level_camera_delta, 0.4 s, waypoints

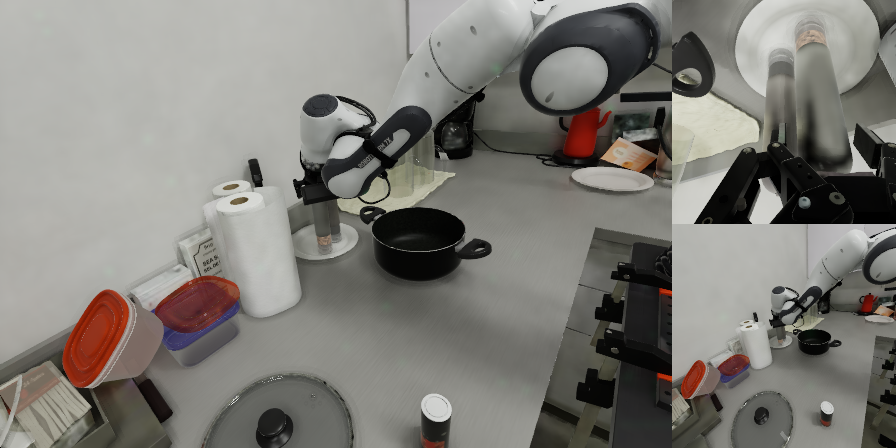R -88 377 879, -13 82 55, -97 0 -23, 66. Camera 549, -5 46 88, 99 11 0

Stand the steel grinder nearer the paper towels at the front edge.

R500499501500500500496
